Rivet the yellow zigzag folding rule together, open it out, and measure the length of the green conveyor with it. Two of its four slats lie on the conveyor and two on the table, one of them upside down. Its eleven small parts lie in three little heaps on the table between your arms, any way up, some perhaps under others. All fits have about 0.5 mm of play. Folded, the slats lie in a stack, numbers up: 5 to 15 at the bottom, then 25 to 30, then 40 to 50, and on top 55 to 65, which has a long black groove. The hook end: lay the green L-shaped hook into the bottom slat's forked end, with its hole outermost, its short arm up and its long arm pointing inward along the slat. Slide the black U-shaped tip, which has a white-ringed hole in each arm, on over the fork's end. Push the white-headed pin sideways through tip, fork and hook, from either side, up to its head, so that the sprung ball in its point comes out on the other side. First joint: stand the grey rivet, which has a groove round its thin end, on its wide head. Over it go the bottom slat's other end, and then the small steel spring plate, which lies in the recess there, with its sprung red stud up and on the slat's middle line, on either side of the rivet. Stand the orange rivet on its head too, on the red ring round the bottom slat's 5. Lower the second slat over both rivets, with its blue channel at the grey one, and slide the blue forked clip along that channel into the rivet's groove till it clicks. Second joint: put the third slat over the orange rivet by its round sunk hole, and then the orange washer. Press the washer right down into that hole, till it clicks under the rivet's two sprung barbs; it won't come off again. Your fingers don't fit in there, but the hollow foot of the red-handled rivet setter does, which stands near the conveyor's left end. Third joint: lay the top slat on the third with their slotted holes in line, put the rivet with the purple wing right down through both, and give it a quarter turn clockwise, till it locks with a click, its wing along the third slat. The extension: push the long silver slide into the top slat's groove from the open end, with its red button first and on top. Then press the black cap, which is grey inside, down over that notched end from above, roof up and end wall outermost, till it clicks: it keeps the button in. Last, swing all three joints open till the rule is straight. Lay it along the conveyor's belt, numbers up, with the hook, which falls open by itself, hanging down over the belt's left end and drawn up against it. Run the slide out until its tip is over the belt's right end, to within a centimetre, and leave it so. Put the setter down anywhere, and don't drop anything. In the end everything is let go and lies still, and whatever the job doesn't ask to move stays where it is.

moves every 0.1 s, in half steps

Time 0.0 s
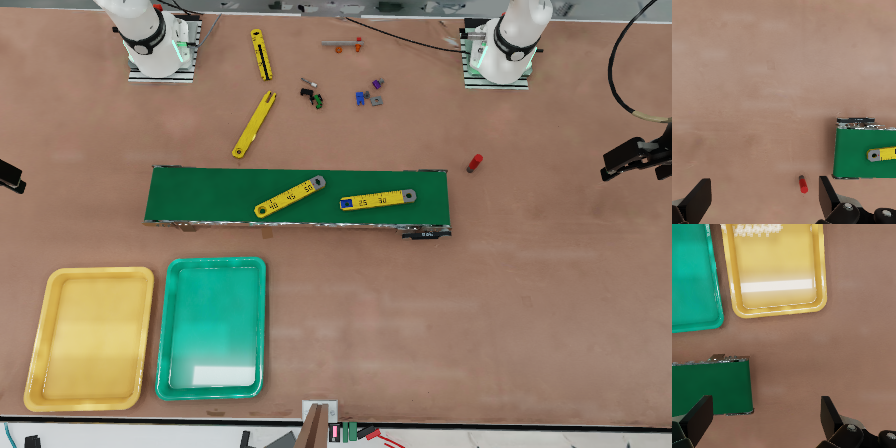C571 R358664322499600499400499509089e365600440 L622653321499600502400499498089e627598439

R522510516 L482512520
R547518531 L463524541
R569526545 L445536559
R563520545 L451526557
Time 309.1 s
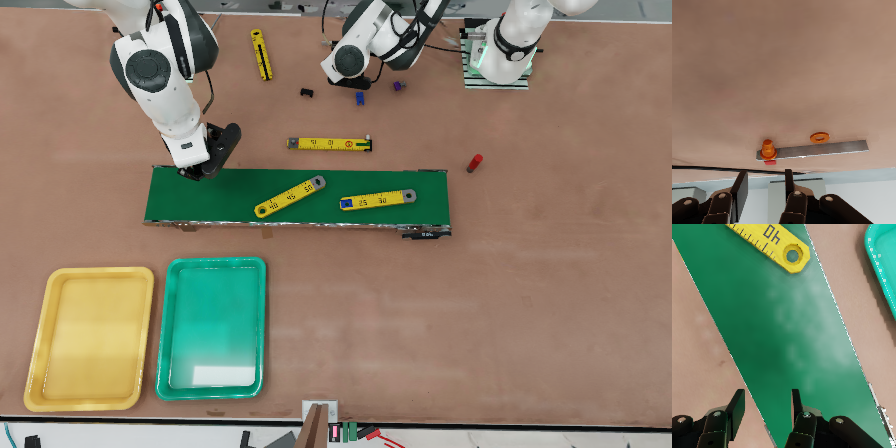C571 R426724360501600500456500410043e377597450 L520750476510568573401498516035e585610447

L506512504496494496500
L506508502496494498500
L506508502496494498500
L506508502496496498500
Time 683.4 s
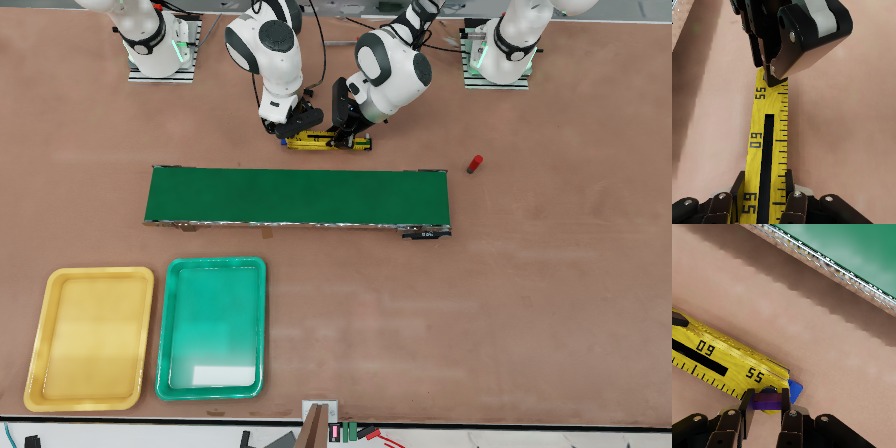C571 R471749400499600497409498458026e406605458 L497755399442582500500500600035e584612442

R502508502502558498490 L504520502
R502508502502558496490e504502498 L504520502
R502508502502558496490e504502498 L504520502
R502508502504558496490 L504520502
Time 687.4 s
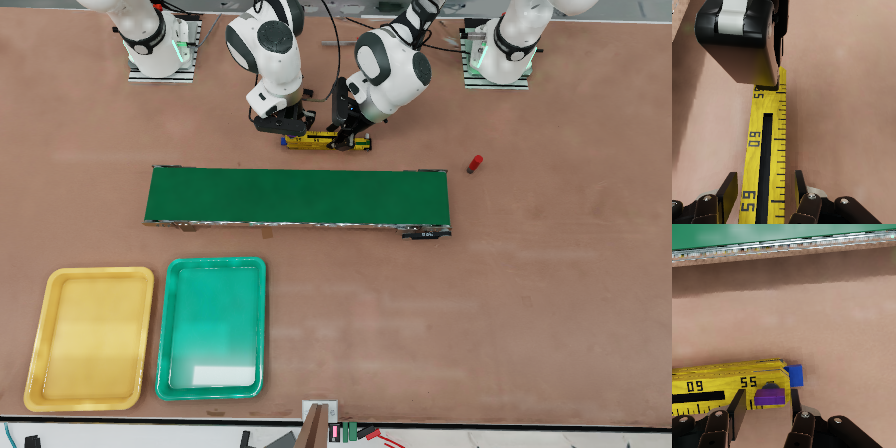C571 R472749402499600499401500513041e406605459 L497755399443582500500501600052e584612442

hold
hold
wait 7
R498480500 L512484500
R498460500 L524466502
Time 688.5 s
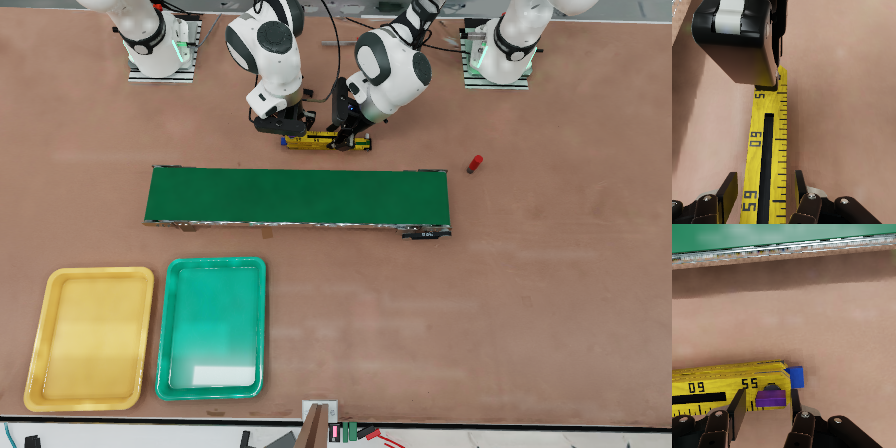C571 R472748401500600498401500512041e406605459 L498755399443582499500501600052e584611442

R498442502 L536452501
R494426506 L546442505
R503430532494500502494 L554438507
R511442560490500502494 L556436509
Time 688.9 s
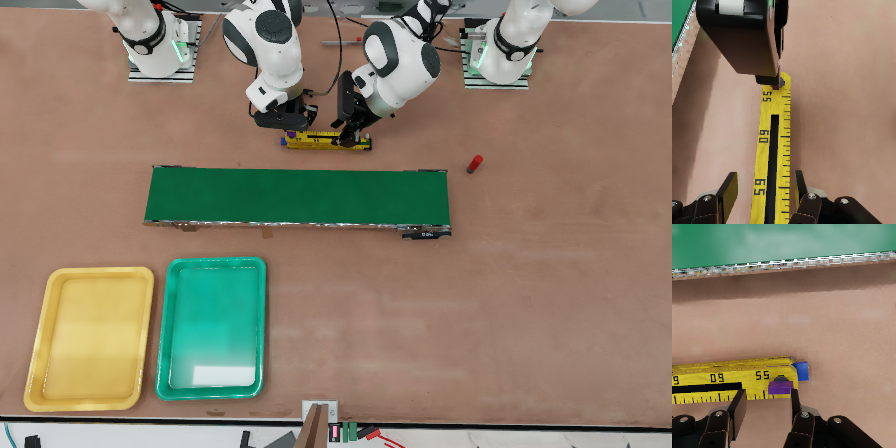C571 R475740401501600497401502511038e401602459 L501747398443582499499501600052e590607445

R520464586486500502494 L556436505
R520486602484498504500 L554434501502500498500
R518498604482498502500 L554434495504500496500
R507502574484500502500 L542450497
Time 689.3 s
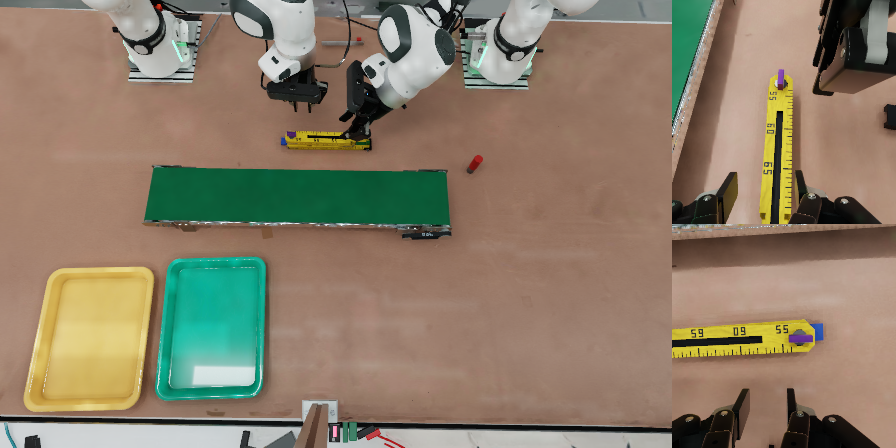C571 R481737414500600491400501509035e398600463 L507738397444583498499502600052e598601449

R509502570484500500500 L554462489506498496500
R511500568484500500500 L568472481506498492500
R519498578482500498500 L579476471508496488500
R513498566484500498500 L568482477508498492500
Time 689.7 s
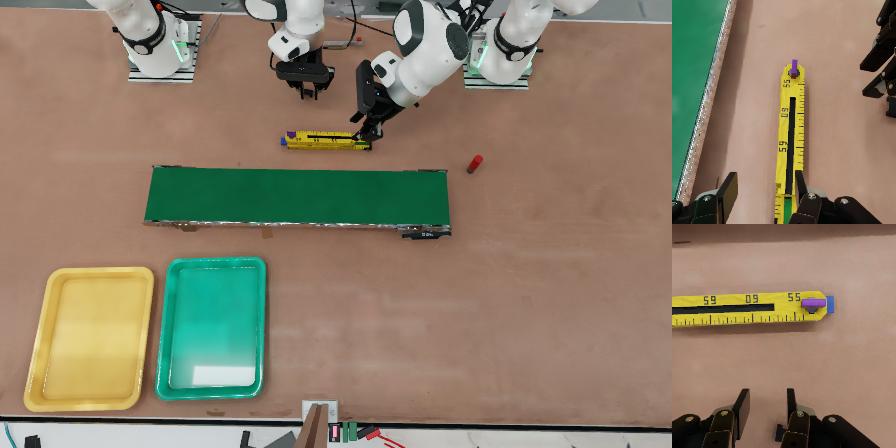C571 R485738425500599484400501508035e398600466 L515734392448586497496501600052e605598451

R515500570484500498500 L572484475508496492500
R517500572482500498500 L578488473508496490500
R521502578480500500500 L587490464510494486500
R515504562484500500500 L570490475508496490500
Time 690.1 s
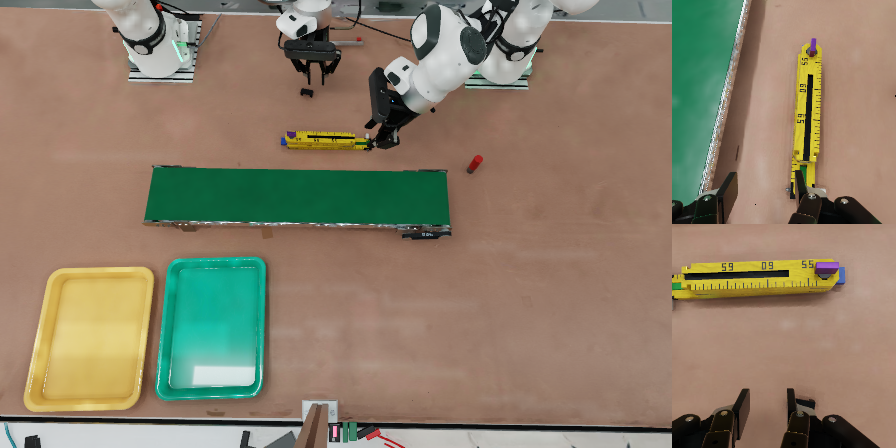C571 R489738436501597478400503507035e399600470 L525732386454589498492499600052e610597452

R519506562482500500500 L574488473508494488500
R523506558480500502500 L575488471508494488500
R531508563476500502500e529514531 L585488466508494486500
R527508550478500504500e529514527 L572490473506496490500
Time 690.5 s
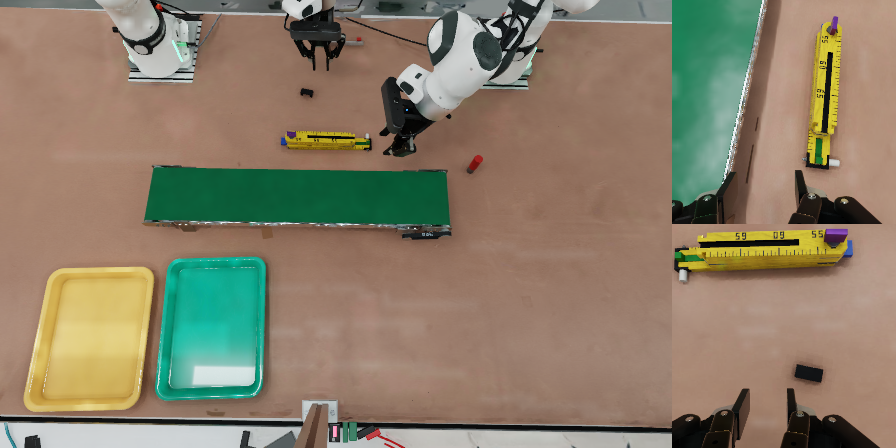C571 R492738448502596473400503505035e399600473 L535731380459591498488497599052e614596452

R533508551476500502500 L573490471506494488500
R537510547476500502500 L577490471506494486500
R543508553474500502500 L585490464508492484500
R535508541476500502500 L572490473506494488500
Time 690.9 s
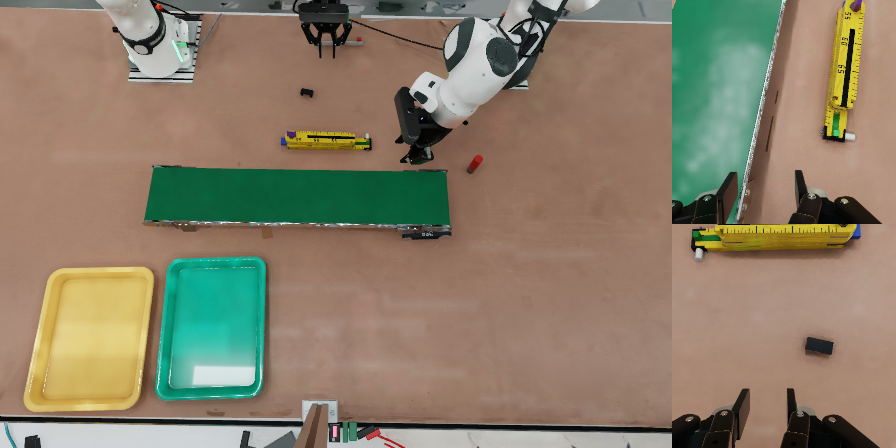C571 R497738459501594467400502504035e403602478 L545730374466594498483496598052e617595452

R539508547474500500500 L573488469506494488500
R541508551474500500500 L575488467506494488500
R545506561472500501500 L583486458506492486500
R539506545476500500500 L567488467506494488500
